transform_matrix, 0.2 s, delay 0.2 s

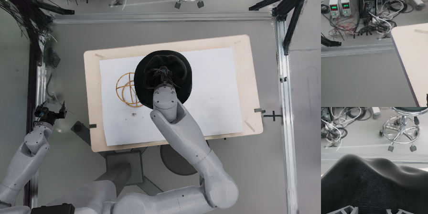R 498 -347 436, 70 -7 -71, -9 -100 1, 14. L 454 205 175, 80 -11 -59, -15 -99 -3, 83. Camera 257 -310 1391, 9 -1 -100, -11 -99 0
right matrix: 0.711 -0.093 0.697 0.498 -0.059 -0.996 -0.073 -0.347 0.701 0.011 -0.713 0.436; gripper: 0.014
left matrix: 0.578 -0.154 0.801 0.454 -0.113 -0.988 -0.108 0.205 0.808 -0.028 -0.588 0.175; gripper: 0.083

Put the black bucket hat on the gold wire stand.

right matrix: 0.709 -0.022 0.705 0.488 -0.008 -1.000 -0.024 -0.229 0.705 0.012 -0.709 0.439; gripper: 0.000
